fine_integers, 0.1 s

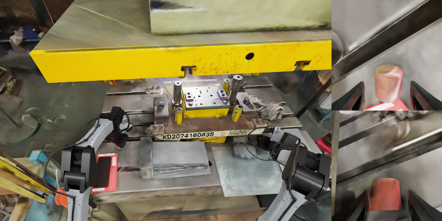R 457 -557 28, 82 -8 -56, -26 -93 -25, 49. L 485 235 40, 16 6 -98, -53 -84 -14, 56. Camera -47 9 870, 67 -4 -74, -7 -100 -1
45736,-55690,2770,-26398,5423,-14136,4883,48483,23476,4024,-29057,8467,-2101,5648

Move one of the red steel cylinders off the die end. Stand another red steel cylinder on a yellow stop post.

45887,-55534,2596,-26268,5565,-14053,4760,48297,23503,2297,-29015,8765,-1639,5694
